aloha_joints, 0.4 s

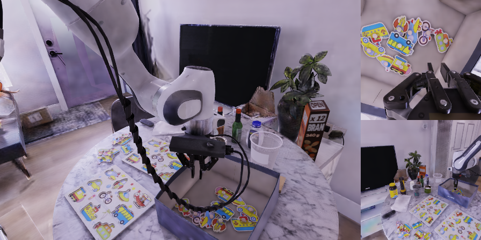R joints -11 26 -2 -121 -1 145 -38, 546 -124 122, -7 -1 -100, -42 91 2, 22. Camera 147 -421 599, 66 58 -48, 64 -77 -6
[-0.188, 0.453, -0.030, -2.113, -0.012, 2.527, -0.657, 0.25]

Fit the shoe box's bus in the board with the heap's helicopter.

[-0.267, 0.684, -0.086, -1.850, 0.037, 2.426, -0.647, 0.26]
